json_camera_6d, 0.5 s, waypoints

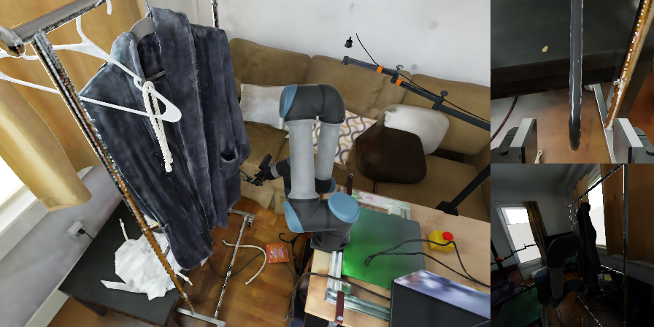R 52 79 1391, -61 28 74, 43 -66 61, 42. Camera 1780, 0 -68 -74
{"arm": {"position": [0.052, 0.079, 1.391], "rotation": [-0.661, -0.694, -0.287, 0.431, -0.664, 0.611], "gripper": 0.042}}

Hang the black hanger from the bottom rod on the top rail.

{"arm": {"position": [0.023, 0.091, 1.425], "rotation": [-0.657, -0.699, -0.282, 0.441, -0.660, 0.609], "gripper": 0.002}}
